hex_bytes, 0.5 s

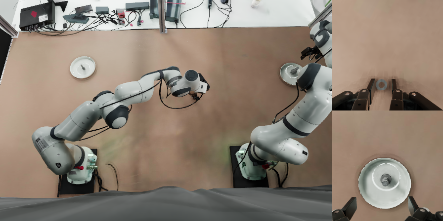R 913 1125 744, 0 100 0, 100 0 3, 87. L 181 1295 555, 15 99 8, 51 0 -86, 30. Camera 1309, 0 95 33, 100 1 0

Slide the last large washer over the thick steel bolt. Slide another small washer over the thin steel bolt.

8008008008008008000128098027FE800800800A6D
